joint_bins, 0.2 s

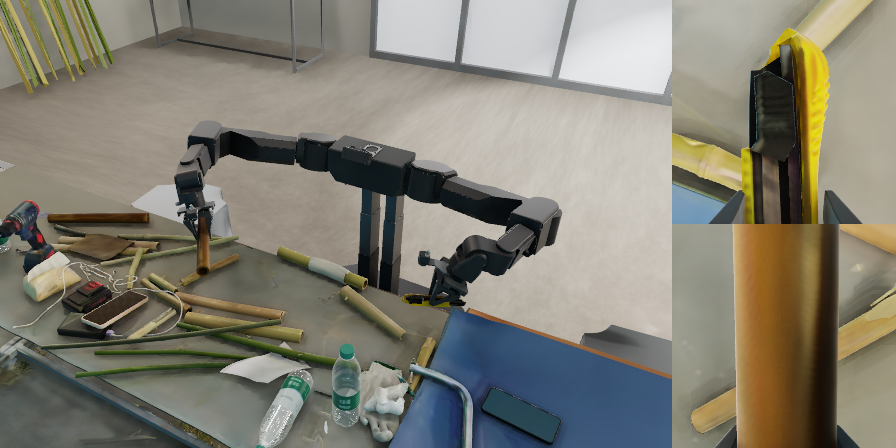R joints -104 59 96 -88 -105 10 78, 594 -296 130, 19 30 -93, 65 -75 -12, 35. L joints 104 -76 -95 84 104 -55 -75, 514 385 135, 22 -45 -87, -91 -42 -1, 30. Torso joints 160. Base. Camera 1524 688 1059, -71 -41 -56, -50 87 0

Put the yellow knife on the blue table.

124 116 136 128 125 145 124 42 129 121 128 120 129 123 125 28 128 128 128 128
